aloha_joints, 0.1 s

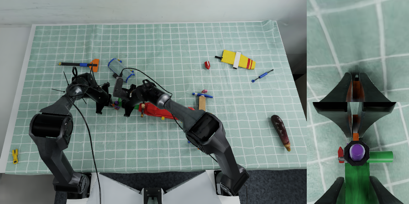R joints 46 127 -98 24 40 -49, 331 127 52, 9 49 -87, 98 -18 0, 22. L joints -5 114 -71 -22 55 -72, 343 196 18, -7 -28 -96, 98 -18 -2, 6. Camera 6 0 928, 36 -1 -93, -2 -100 0
[-0.092, 1.985, -1.234, -0.385, 0.954, -1.257, 0.06, 0.796, 2.222, -1.705, 0.421, 0.702, -0.858, 0.21]

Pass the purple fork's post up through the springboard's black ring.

[-0.092, 1.985, -1.231, -0.386, 0.946, -1.253, 0.21, 0.790, 2.223, -1.704, 0.425, 0.700, -0.863, 0.08]
